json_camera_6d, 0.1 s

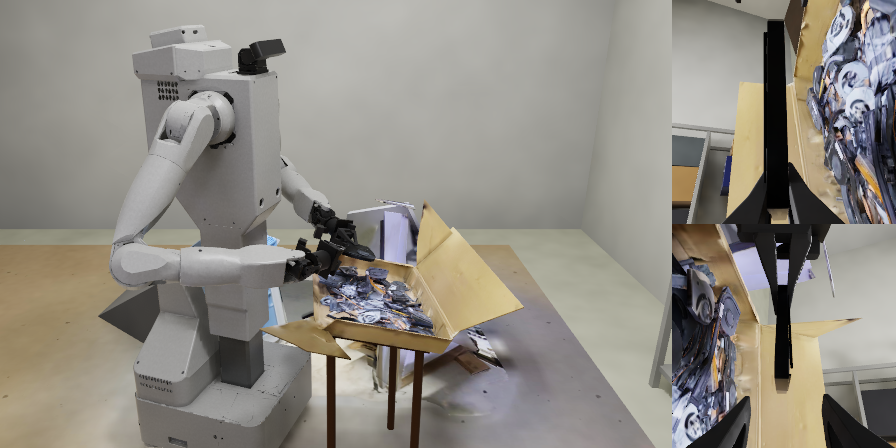R 12 95 1835, 56 -11 82, 31 -89 -33, 44. L 59 71 1956, 50 45 -74, -32 89 33, 9. Camera 914, 0 -94 -34
{"right": {"position": [0.012, 0.095, 1.835], "rotation": [-0.770, -0.440, 0.462, 0.309, -0.891, -0.333], "gripper": 0.044}, "left": {"position": [0.059, 0.071, 1.956], "rotation": [-0.807, -0.070, -0.587, -0.318, 0.888, 0.331], "gripper": 0.009}}

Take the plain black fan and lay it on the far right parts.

{"right": {"position": [0.012, 0.095, 1.835], "rotation": [-0.770, -0.440, 0.462, 0.310, -0.891, -0.331], "gripper": 0.044}, "left": {"position": [0.062, 0.070, 1.955], "rotation": [-0.808, -0.072, -0.585, -0.317, 0.889, 0.329], "gripper": 0.000}}
